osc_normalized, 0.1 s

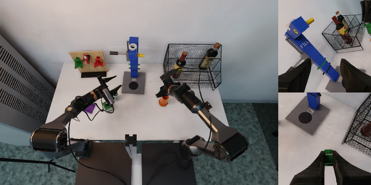R 298 -151 222, 53 19 -83, 48 -87 11, 14. L 314 107 266, 64 -77 -7, -63 -46 -63, 50. Camera -110 0 965, 46 -2 -89, 0 -100 2

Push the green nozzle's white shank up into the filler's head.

[-0.009, 0.048, 0.024, -0.020, -0.038, 0.110, 0.99, -0.028, -0.042, 0.017, 0.039, -0.041, -0.056, -0.01]
